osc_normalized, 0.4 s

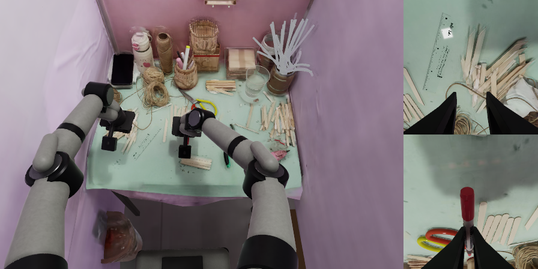R 559 -55 48, 34 -5 -94, 12 99 -1, 9. L 539 170 104, 8 -3 -100, 21 98 -1, 31. Camera 68 -62 994, 45 -4 -89, -4 -100 2

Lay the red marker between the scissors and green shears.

[0.066, -0.327, -0.003, -0.001, -0.002, -0.379, 0.94, 0.000, 0.000, 0.000, 0.000, 0.000, 0.000, 0.32]
